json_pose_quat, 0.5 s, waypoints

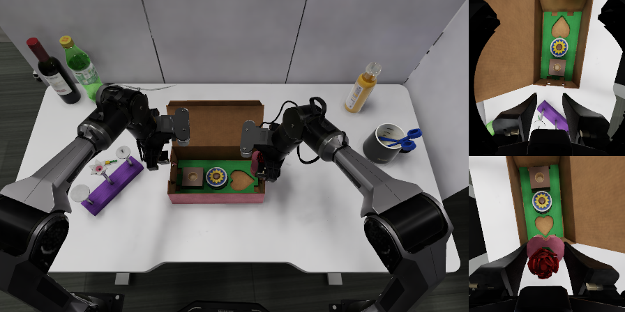R 344 -74 132, 4 30 -95, 99 -11 1, 60. L 355 163 163, 9 -12 -99, -99 -9 -8, 48. Camera -7 -13 853, 45 1 -89, 2 -100 0
{"right": {"position": [0.344, -0.074, 0.132], "rotation": [0.100, -0.734, -0.661, -0.118], "gripper": 0.060}, "left": {"position": [0.355, 0.163, 0.163], "rotation": [0.014, 0.733, -0.676, 0.073], "gripper": 0.048}}

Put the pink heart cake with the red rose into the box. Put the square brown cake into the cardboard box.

{"right": {"position": [0.343, -0.025, 0.094], "rotation": [0.111, -0.704, -0.693, -0.108], "gripper": 0.056}, "left": {"position": [0.368, 0.247, 0.170], "rotation": [0.025, 0.747, -0.658, 0.096], "gripper": 0.041}}
